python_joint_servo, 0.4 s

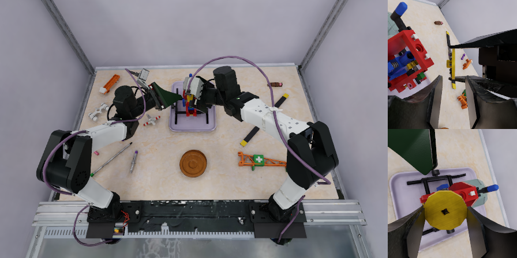R joints 31 97 73 -4 -25 -44, 400 -1 199, 45 78 -43, 86 -24 45, 58. L joints -16 93 47 45 37 -48, 389 66 217, 60 -80 -1, -51 -40 76, 32. Camera -114 -18 855, 49 2 -87, 0 -100 -2
right.servo_j([0.544, 1.695, 1.270, -0.065, -0.444, -0.765])
right.gripper.move(0.058)
left.servo_j([-0.279, 1.625, 0.814, 0.791, 0.651, -0.836])
left.gripper.move(0.032)

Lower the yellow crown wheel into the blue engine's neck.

right.servo_j([0.544, 1.696, 1.270, -0.065, -0.444, -0.765])
right.gripper.move(0.016)
left.servo_j([-0.332, 1.668, 0.841, 0.804, 0.589, -0.828])
